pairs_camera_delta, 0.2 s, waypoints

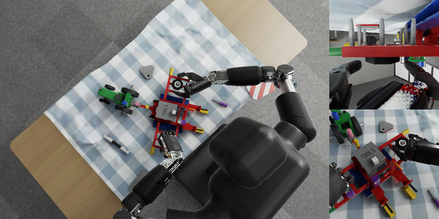R 57 -110 1038, -94 -19 28, -23 97 -11, 66, tips 15 4 146, -2 92 141, -2 40 81, -17 39 79, -33 39 78. L -2 137 1014, -30 2 95, 23 -97 10, 63, tips 8 9 147, 22 94 138, 14 40 79, 28 40 75, 44 41 72. Camera 1104, 0 -10 -99

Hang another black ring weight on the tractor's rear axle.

R: position x=+0 y=+1 z=+4 rotation rx=+0.0 ry=+0.4 rz=-0.1 grip=-35 thumb thumb_x=+1 thumb_y=+10 thumb_z=+0 index index_x=+1 index_y=-8 index_z=+0 | L: position x=+0 y=-1 z=+2 rotation rx=-0.1 ry=+0.0 rz=+0.1 grip=-31 thumb thumb_x=-1 thumb_y=+7 thumb_z=+0 index index_x=-1 index_y=-7 index_z=+0
